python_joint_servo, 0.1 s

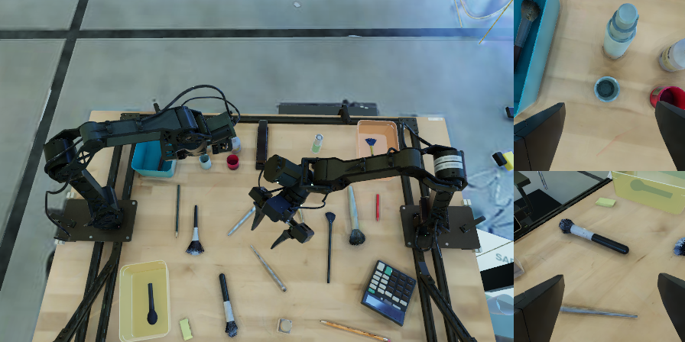R joints -5 107 71 -13 -43 -32, -68 9 145, -62 54 -56, 70 71 -10, 65. L joints 25 93 73 -63 -20 -75, 178 197 144, 34 5 -94, 17 -98 1, 63. Camera -297 22 1046, 41 1 -91, 2 -100 0
right.servo_j([-0.084, 1.876, 1.236, -0.219, -0.747, -0.560])
right.gripper.move(0.065)
left.servo_j([0.439, 1.628, 1.266, -1.101, -0.345, -1.301])
left.gripper.move(0.063)

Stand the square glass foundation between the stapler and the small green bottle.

right.servo_j([0.124, 1.945, 1.219, -0.221, -0.804, -0.761])
right.gripper.move(0.066)
